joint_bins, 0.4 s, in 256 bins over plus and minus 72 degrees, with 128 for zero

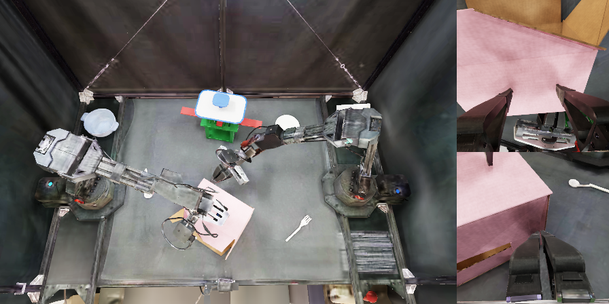R joints -18 18 27 98 45 -131, 13 42 90, -48 75 -45, 84 54 2, 0. L joints -17 13 0 11 76 103, -91 46 152, 15 -10 -98, 57 82 0, 58. Camera -308 4 1033, 42 -2 -91, -2 -100 1

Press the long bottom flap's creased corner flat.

128 130 128 132 130 125 0 128 128 128 128 128 128 202
